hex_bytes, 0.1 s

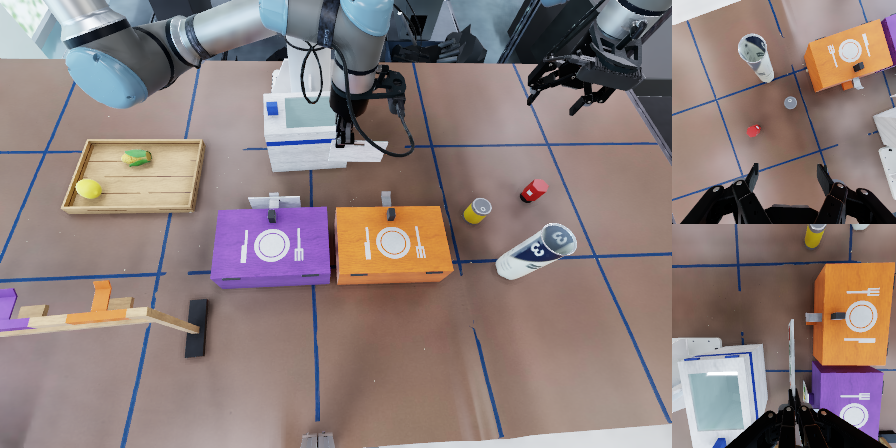R 38 560 474, -7 100 1, 7 2 -100, 4. L 487 477 518, 0 100 0, -96 0 29, 87. Camera 793, 4 90 43, 100 -5 0

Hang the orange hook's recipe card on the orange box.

85082285F7F7814807FE9800800800800800800002
